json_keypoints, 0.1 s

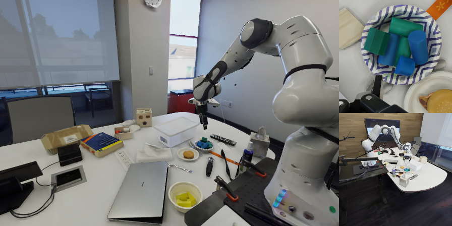R 584 -235 186, -12 -15 -98, -83 56 2, 88. Camera -87 580 657, 74 -57 -35, -60 -80 3
{"arm": {"points": [598.6, -217.5, 303.6, 629.0, -265.5, 184.9, 539.8, -204.8, 186.6]}}

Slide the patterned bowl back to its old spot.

{"arm": {"points": [600.1, -220.2, 304.9, 631.7, -271.0, 187.7, 540.3, -213.6, 187.9]}}
